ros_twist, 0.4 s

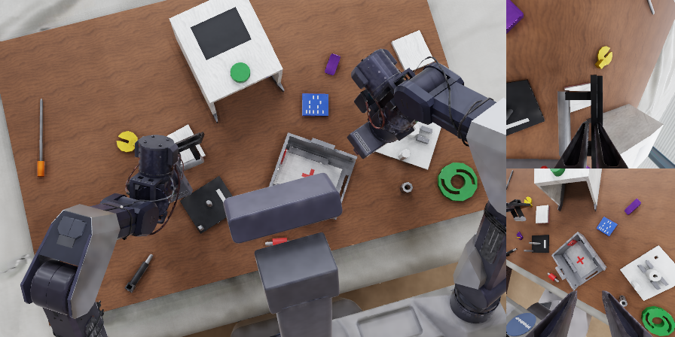R 285 -217 222, -10 24 -97, 30 -92 -26, 31. L 383 127 141, 51 -22 -83, 86 21 47, 7. Camera 136 39 1342, 15 -4 -99, -28 -96 0

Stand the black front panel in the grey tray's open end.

right_twist: {linear: {x: 0.028, y: 0.066, z: 0.000}, angular: {x: 0.10, y: 0.09, z: -0.33}}
right_gripper: {position: 0.033}
left_twist: {linear: {x: 0.007, y: -0.115, z: 0.022}, angular: {x: -0.16, y: 0.06, z: 0.10}}
left_gripper: {position: 0.000}
